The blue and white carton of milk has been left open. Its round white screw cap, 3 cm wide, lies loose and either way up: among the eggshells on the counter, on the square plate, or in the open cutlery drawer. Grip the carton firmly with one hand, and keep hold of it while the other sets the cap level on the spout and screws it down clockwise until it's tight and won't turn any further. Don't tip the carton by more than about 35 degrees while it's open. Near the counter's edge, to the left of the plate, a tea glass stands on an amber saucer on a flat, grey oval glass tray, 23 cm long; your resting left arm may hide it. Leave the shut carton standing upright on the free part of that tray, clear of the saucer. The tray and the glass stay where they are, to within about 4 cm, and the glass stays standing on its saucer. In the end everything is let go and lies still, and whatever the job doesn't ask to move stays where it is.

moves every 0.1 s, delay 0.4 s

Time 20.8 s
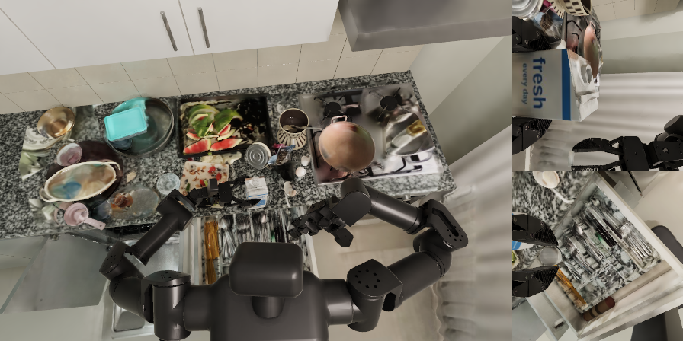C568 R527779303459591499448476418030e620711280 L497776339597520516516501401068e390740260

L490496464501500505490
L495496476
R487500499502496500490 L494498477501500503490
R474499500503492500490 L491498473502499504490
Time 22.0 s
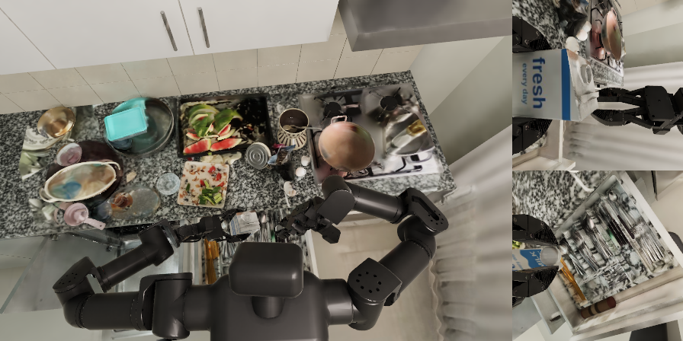C568 R514778303459591499461482410030e610714291 L485781307590539520520505402068e373716244

R468499500504490500490 L490533496500499504490
R481500501503494499490 L494520498
R481500501503494499490e481490516 L495520498501499502490
R476500500503492500490e477488518 L495523499501499503490
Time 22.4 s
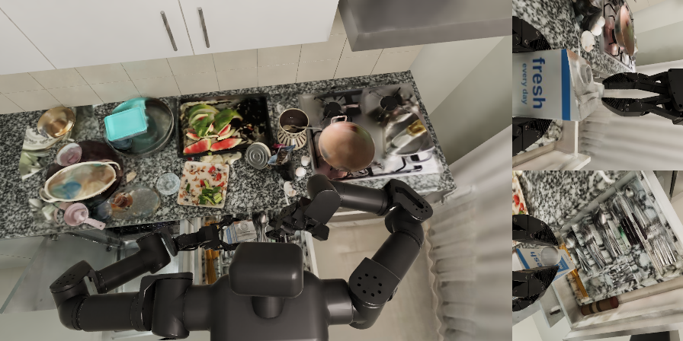C568 R502778302459591499472487405030e601714300 L481792301586546521520507402068e372714242

R474500501504492500490 L493528497500499504490
R481500501503494499490 L495521498500499503490
R485505501502495499490 L498510499
R487508502502497500490
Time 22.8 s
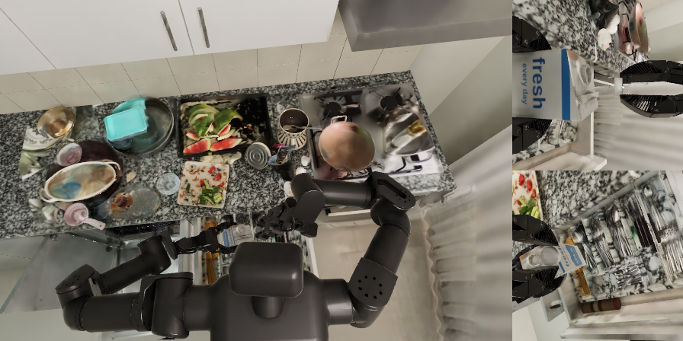C568 R494777302459591499481490402030e592714306 L477801301584550522521508403068e373717241

R490509499501498500490e491495505 L503497501
R492508498e493491505 L503497501
R495506501501498499490 L503497501
R495506501 L502497501
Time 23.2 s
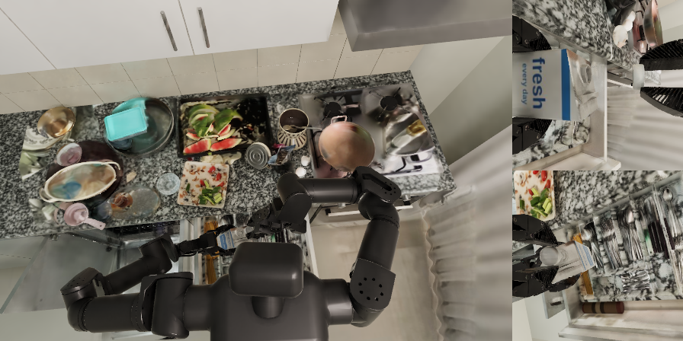C568 R486778302459591500489495401030e583713310 L475809300581554522522508403069e374720240

R495506501501498499490 L501498501
R496506500
R496506499
R498504500e498494502
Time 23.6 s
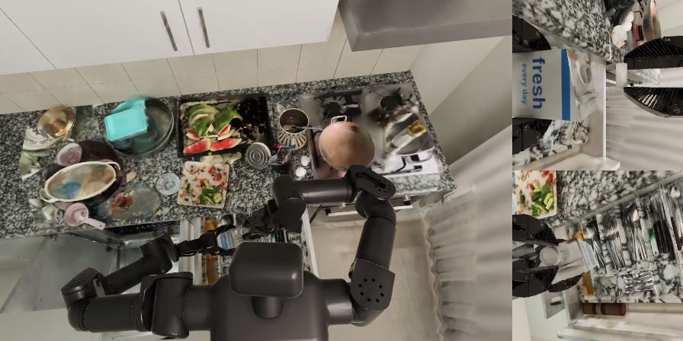C568 R482781302459591499491495401030e580712312 L475809300581554523522508403069e374721240

R500502500e500493502
R502501502
hold
hold
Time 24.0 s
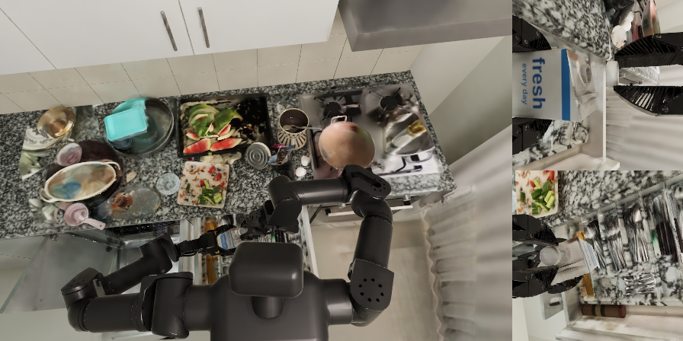C568 R480782302459591499493496400030e578713312 L475808300581553523522508403069e374721240

hold
hold
hold
hold
hold
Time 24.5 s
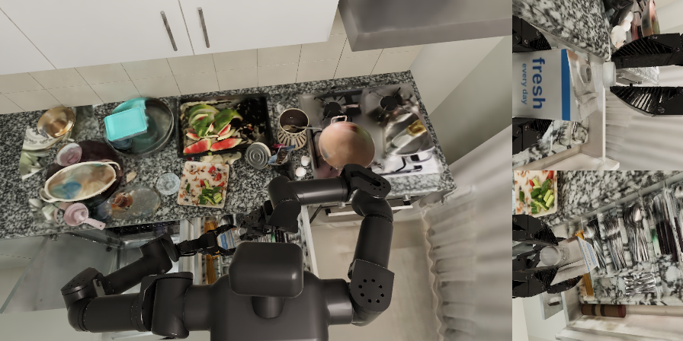C568 R480783302460591499493496400030e578711313 L475808300582553523522508403069e374721240

R499503500500499501490
R499506501
R500507500
R499507500499500501490
R500507500
R499507499
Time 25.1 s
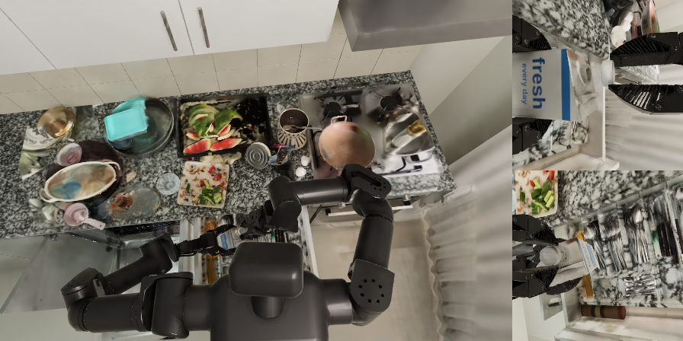C568 R480783302459591499494496400030e578711313 L475808300582553523522508403069e374721240

R498507498
R497507498
R497507498
R496507498
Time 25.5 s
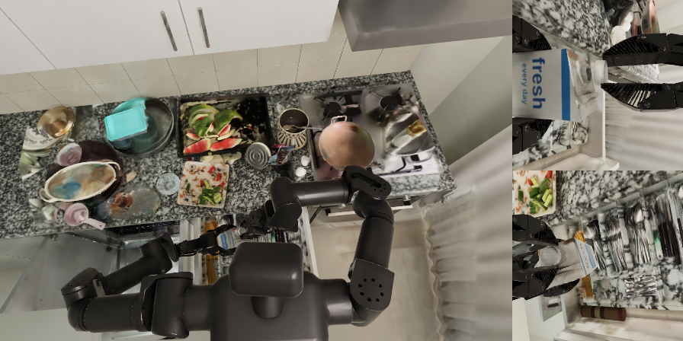C568 R480786303458591499494496400030e579713312 L475808300582553523522508403069e374721240

R496508498
R497507499
R500500500
R500500500 L502498499
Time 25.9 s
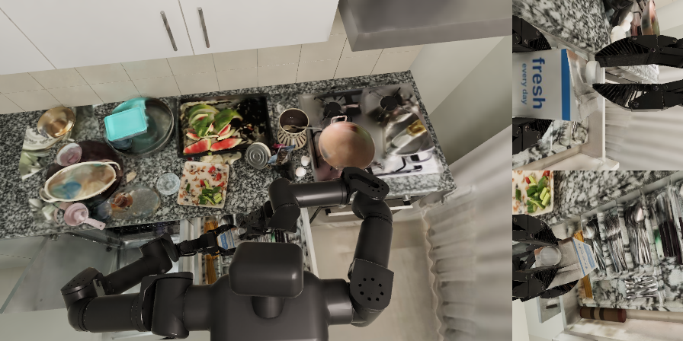C568 R479788303458591499494496400030e578715312 L475808300582553523522508403069e374721240

L502498499
hold
hold
hold
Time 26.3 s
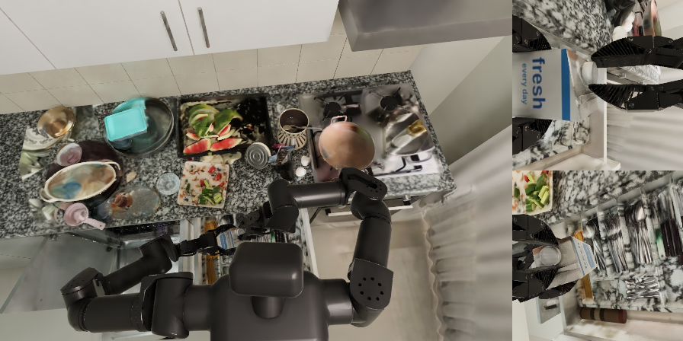C568 R478789303458591499494496400030e577715311 L475809300581554523522508403069e374720240

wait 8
R500503500499503500490 L501500500501499499490
R500504499498505500490 L502500499501498499490
R499504500495510500490 L502500499502496500490
R499503502494513500490 L503500499502495500490
R500503502493516500490 L503499498502494500490
R500503501492518500490 L503499498503493499490
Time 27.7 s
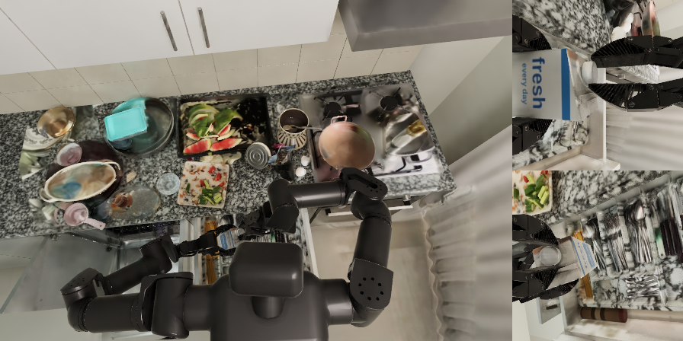C568 R478789303458591499492495400030e578716311 L475809300581553524523509403069e374720240

R500503501491518500490 L503500498503493499490
R500504501492518499490 L503500498503493499490
R500503501492518499490 L504500499503493500490
R501503500491518500490 L504500498503494500490
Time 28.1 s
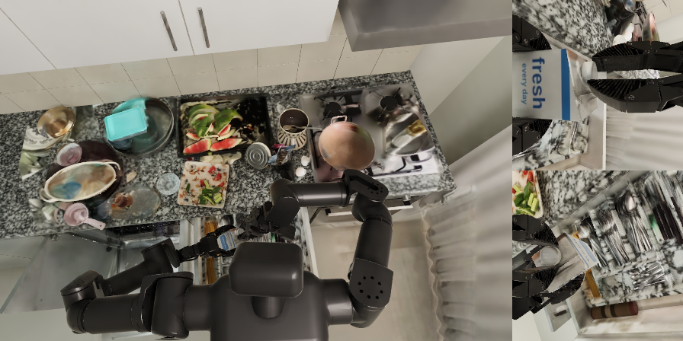C568 R478790303458591499473486405030e579718310 L475809300578553533531513406070e374720239

R500503500491518500490 L504500498503494500490
R500502500492518500490 L504500498503493499490
R500502500492518500490 L504500498503493499490
R500502499491518500490 L504500498503493500490
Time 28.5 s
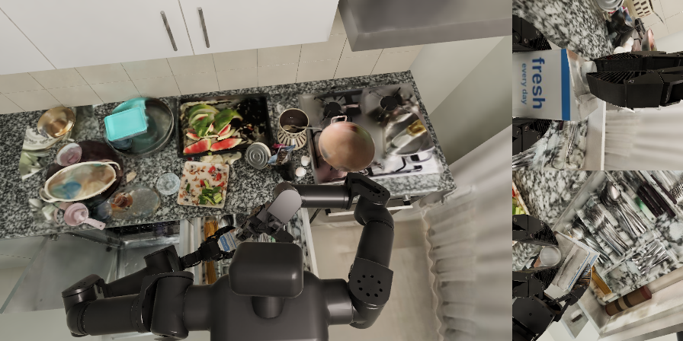C568 R478790302458591498448474418030e582722307 L475809301574550545542518411070e375721236

R500501500491518500490 L503500499503494500490
R500501500492518500490 L504499498503494500490
R499501499492518500490e505517486 L503500499504493500490
R499501499491518500490e504518485 L503501498503493500490
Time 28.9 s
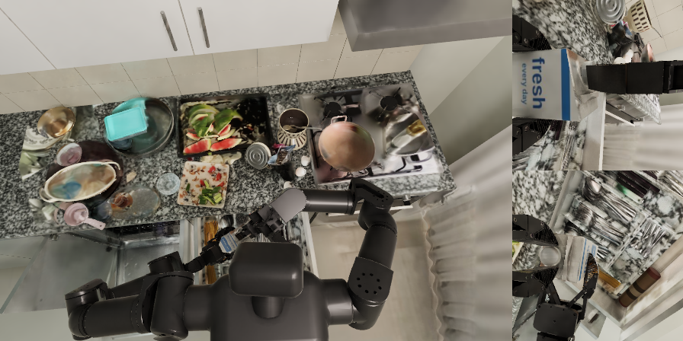C568 R478790302458591498430466438030e586726304 L475809302568548556552522417070e376723234

R499501499491518500490 L503503497503494500490
R499500499491518500490 L502503498503494501490
R499501499491518501490 L501504498503493501490
R498500499492518501490 L501503498503493501490
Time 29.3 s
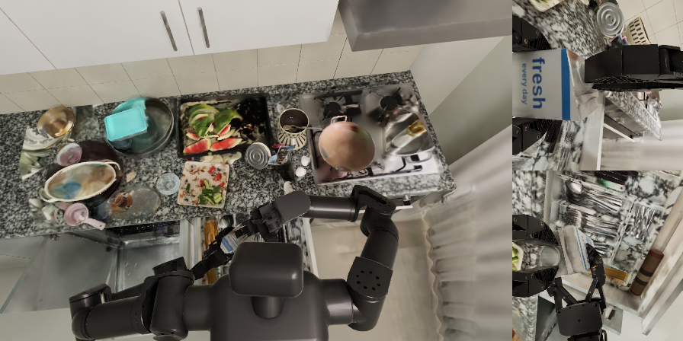C568 R478790303458591499418461458030e588730300 L476808303563545564560526424070e377725232

R499501498491518500490 L501504497503494501490
R499501498491517500490 L501504497503494501490
R499501499491517501490 L501504498503493501490
R499501499491518501490 L501504498503493501490
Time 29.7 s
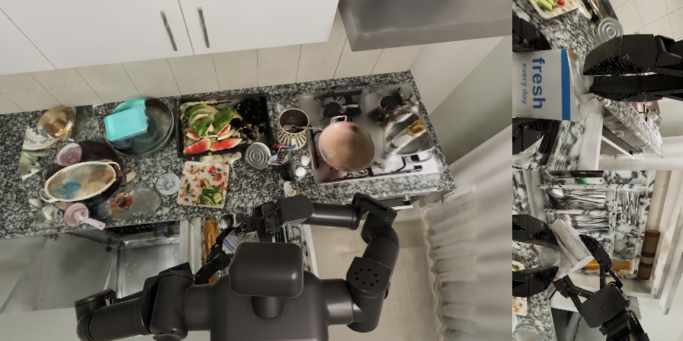C568 R478790303458591499410458485030e590735295 L476808303555541572567529432069e380729229

R499501499491518500490 L501504498503494501490
R498501499492518500490 L501504498503494502490
R498500499492518500490 L500504499503493502490
R498501498491517500490 L501504498503493501490
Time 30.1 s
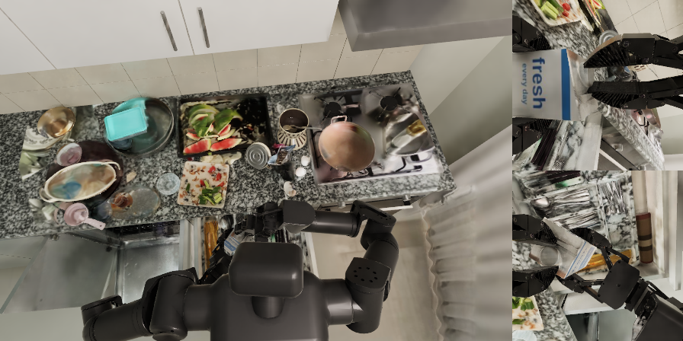C568 R478790303458591498410458513030e590740290 L476808304547538580574532441069e383733225

R498501498491517501490 L500504498504493501490
R498501499491518501490 L500504499504494502490
R498501499491518500490 L500503499503494502490
R498501500492518500490 L499503499503493502490
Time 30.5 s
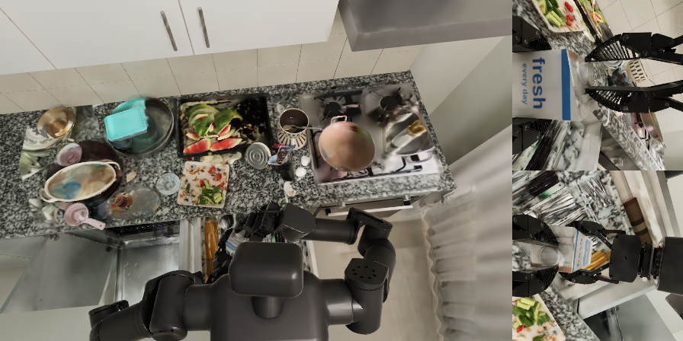C568 R478790303458591498418463543030e588745285 L476808305537534587581535452069e387738221

R499501499492518500490 L499503499504493502490
R499501499491518500490 L500503499504493502490
R499501499491517500490 L499503499504493502490
R499501500492517500490 L499503499503493502490
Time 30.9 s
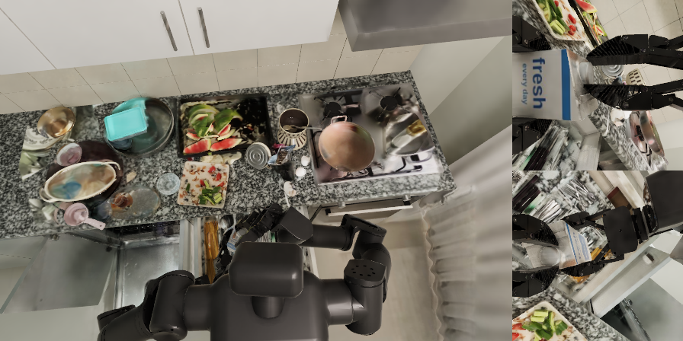C568 R478790303458591498430469564031e584749282 L476808305529530591584537461069e392741219

R499502499495510500490 L499504499502496502490
R498502498498503501490 L499504498
R499502498 L500504497
R499501498 L500503498
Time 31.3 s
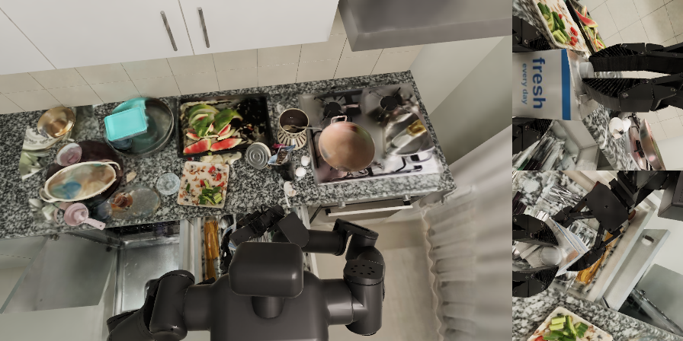C568 R479790303458591499448477582030e580753280 L475807306519525595588539473069e397745216

R499501498e500498503 L500503498
R499501498 L500503498
L501503498
L501503498
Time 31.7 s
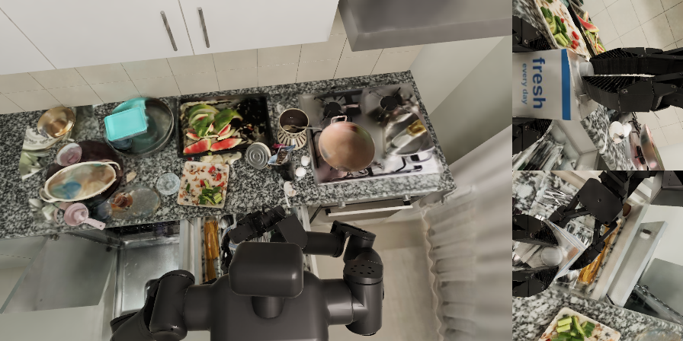C568 R479790303458591499453479586030e578754279 L475807306516524596589539476069e399747215

L500503498
R498500499499500500514 L500503498
R498500499499500500514 L500503498
R498500499500500500513 L500503498
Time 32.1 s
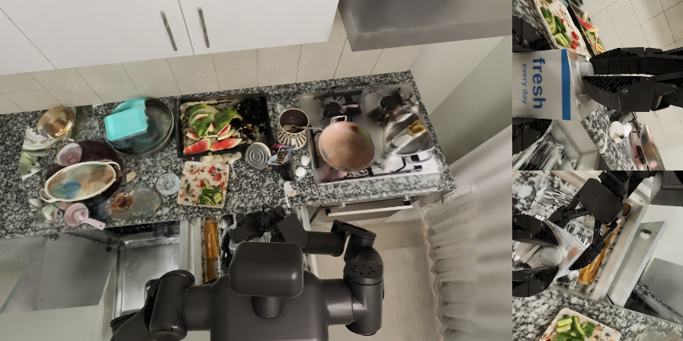C568 R479790303458591499453479586030e578753280 L475807306516524596589539476069e399747215

R499501498500500500506 L499503499
R500501498 L498503499
L498503499
L498503499
L499502500
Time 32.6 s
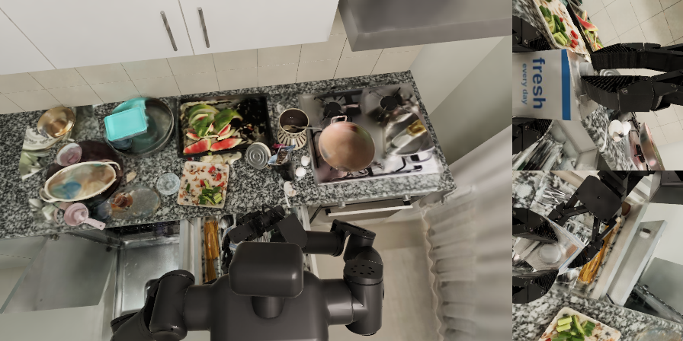C568 R478790304458591499453479586042e578753280 L476807306517523596588540475069e399747215

R507487500
R514473501 L499500501
R514470506 L499499501
R516471508e516479521
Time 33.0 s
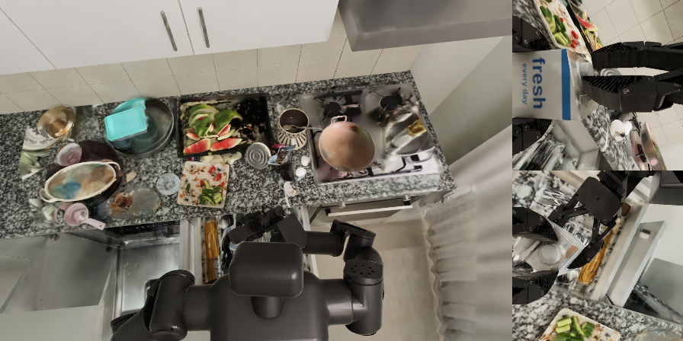C568 R478790303458591499453479586043e578753280 L475808305516524596588540475069e399747215

R521471508e520474523 L500498501
R521472510
R523469510 L489480504500499493490
R528464510 L478461506501497487490
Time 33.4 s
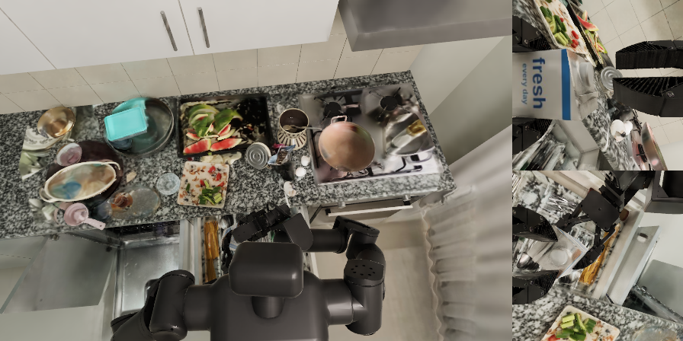C568 R483782302458591497453481586043e581750283 L475808306516524596588541475069e399747215

R519475510e520475512 L476455508502497487490
R506489507e512480512 L480463505502497488490
R502497504 L482468504501498489490
R500499502 L482469505501498490490
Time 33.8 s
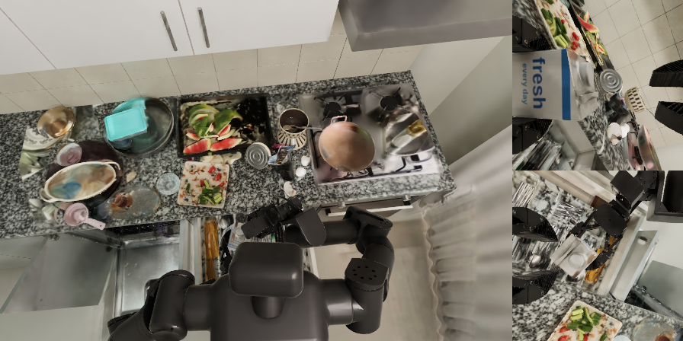C568 R492771304458591497453481586043e588742289 L473803306516523596591535476069e396744215

L480468506502498490490
Re504490506 L481469506502497490490
Re504489507 L477474509501497492490
R502498502 L474477511501497493490
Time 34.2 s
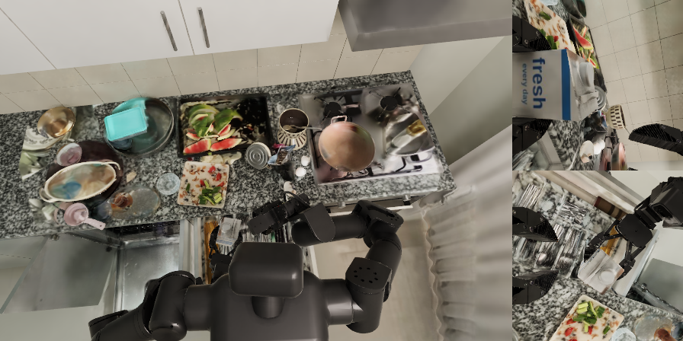C568 R495767306458591498453480586043e592736292 L464789308516518597596520481069e387735216

L473479512501497494490
L472485513501498496490
L469490515501498498490
L468494516501497499490
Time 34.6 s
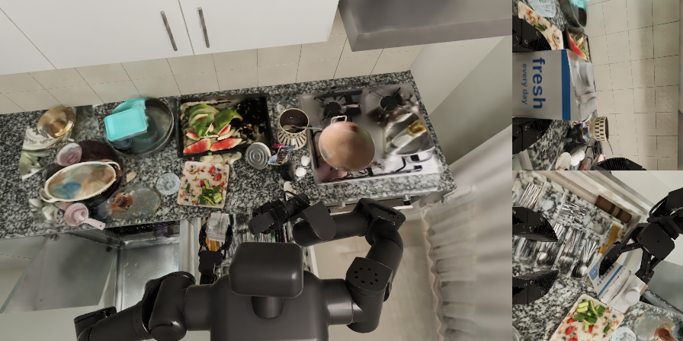C568 R495766307458591499453479586043e593734293 L456778311513514598599507485069e381727219

L468497516501497500490
Re502493504 L468498517500497500490
Re502493504 L468499517500497501490
L468498518501498501490
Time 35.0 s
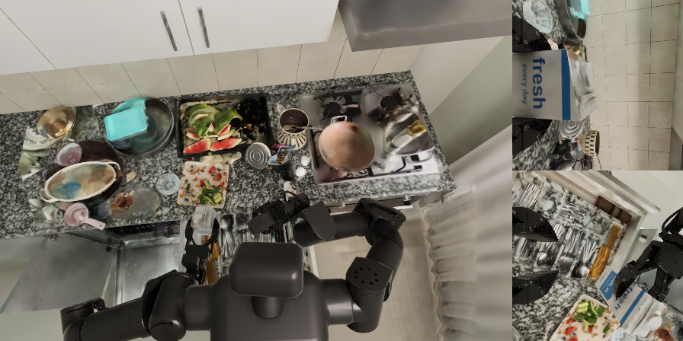C568 R495766306458591499453479586043e593734293 L443773316510513599599502490069e375719225

L467499518501497501490
L468498517
L468498517501498501490
L467498518501497501490
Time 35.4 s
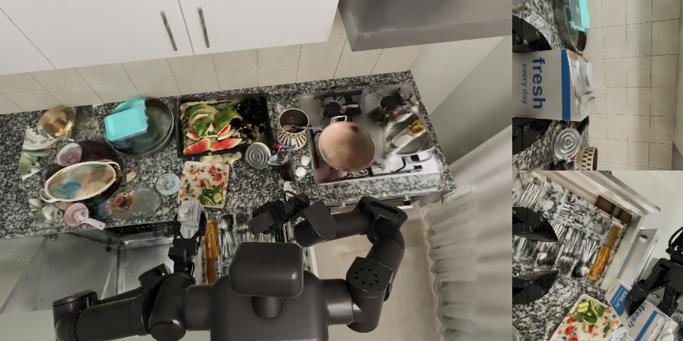C568 R495766307458591499453479586043e594732294 L431772321505513599600501495069e372713230

L468498518500497501490
L468497518500497500490
L467496519501497500490
L468497518501497501490
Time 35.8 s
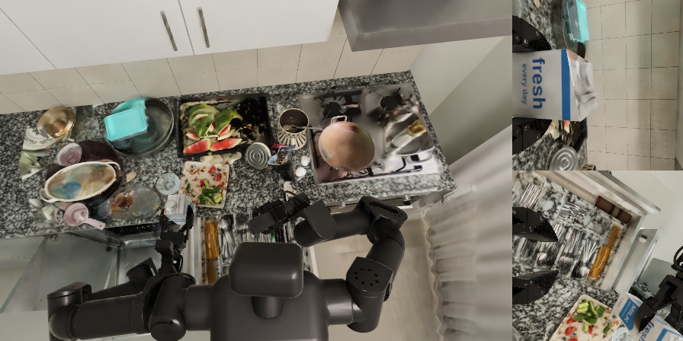C568 R495766306458591499453479586043e594732294 L417772327501513599600501499069e371708234

L467496519501497501490
L466495519501497501490
L467495519502497501490
L467495519502498501490
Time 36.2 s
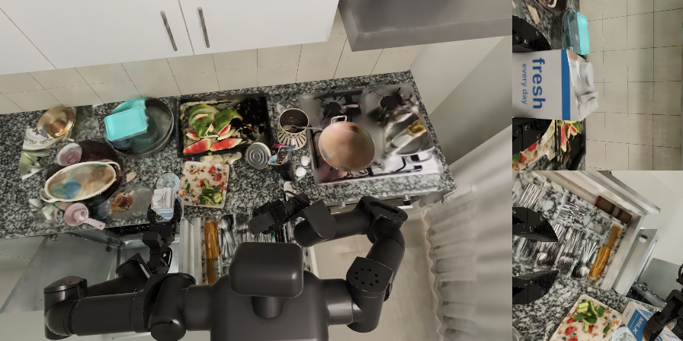C568 R495766306458591499453479586043e594732294 L403773334495514599600501505069e370705238

L466495519501497501490
L468495518501497501490
L481493514
L484493512502498500490
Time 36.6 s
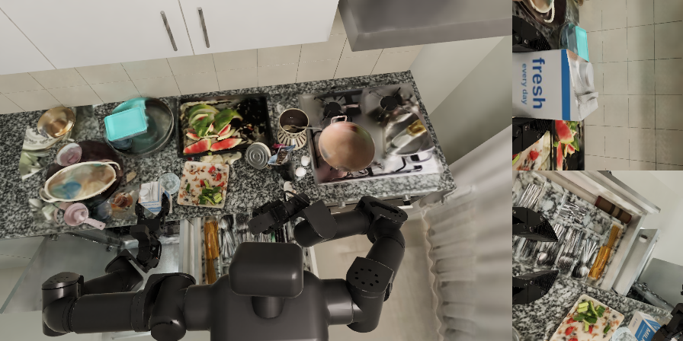C568 R495766306458591499453479586043e594732294 L392773339492513599600501508069e369703240

L484495511
L482495511
L485495509501499501490
L488494509
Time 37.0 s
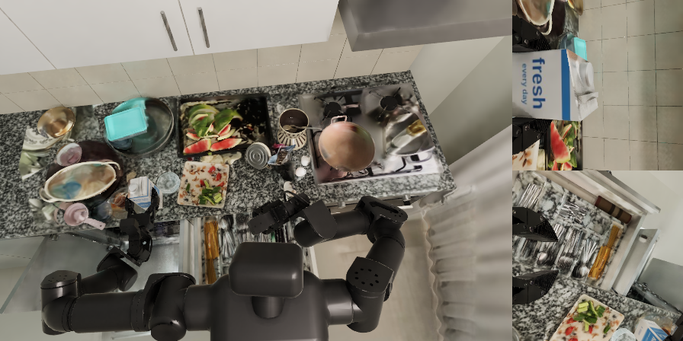C568 R495766306458591499453479586043e594732294 L382773344488514598599501511069e369702240

Re501496503 L491494508501499501490
Re501496503 L491495508
L491495507
L490494507502499500490
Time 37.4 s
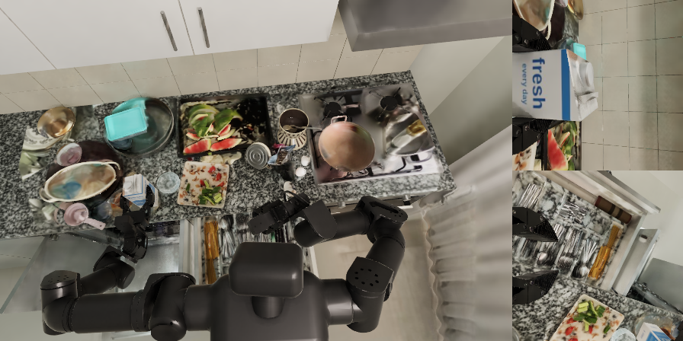C568 R495766306458591499453479586043e594732294 L376773346487514598599501513069e369703240

L491494507
L494494506
L497495504
L498496503
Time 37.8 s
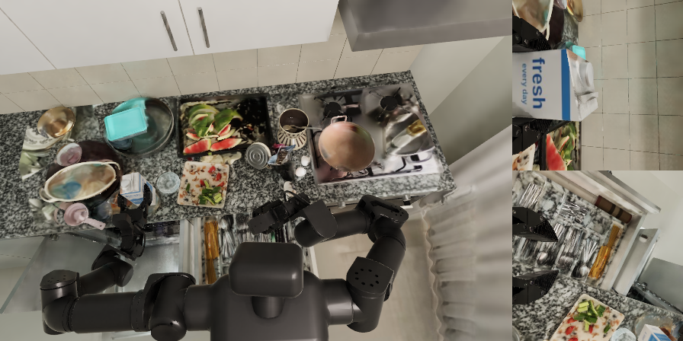C568 R495766307458591499453479586043e594731295 L374773348486514598599502514069e369703241

L498496503
L498496503
L499498502
L499499501
